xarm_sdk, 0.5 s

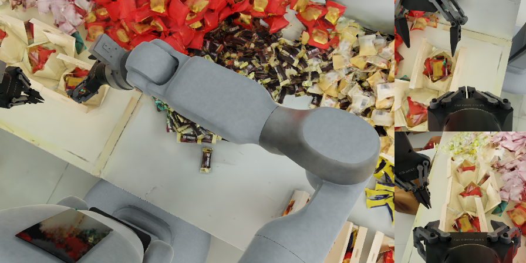R 321 263 123, -15 71 -69, 98 3 -18, 101. L 228 312 116, 7 -25 -97, -96 -27 0, 5. Camera 211 -116 960, 14 7 -99, 44 -90 0
right.set_servo_cartesian([321.4, 262.5, 123.4, -165.1, -44.8, 81.0])
right.set_gripper_position(847)
left.set_servo_cartesian([228.1, 312.5, 116.1, 179.8, -14.9, -74.1])
left.set_gripper_position(40)

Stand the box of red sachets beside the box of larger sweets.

right.set_servo_cartesian([322.3, 277.0, 122.2, -164.5, -45.2, 82.3])
left.set_servo_cartesian([227.9, 312.4, 116.1, 179.8, -14.9, -74.1])
left.set_gripper_position(32)
